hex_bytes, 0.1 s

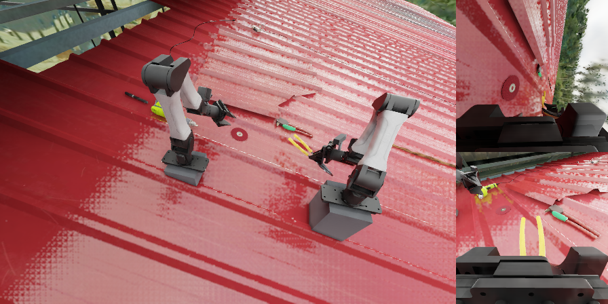R 463 758 629, -67 33 67, 74 21 63, 49. L 19 597 731, 69 55 46, 56 -82 14, 46. Camera 717, 0 75 66, 100 0 0

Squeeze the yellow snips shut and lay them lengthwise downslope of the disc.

85E79E90F8FC7D877BEBF800800800800800800640
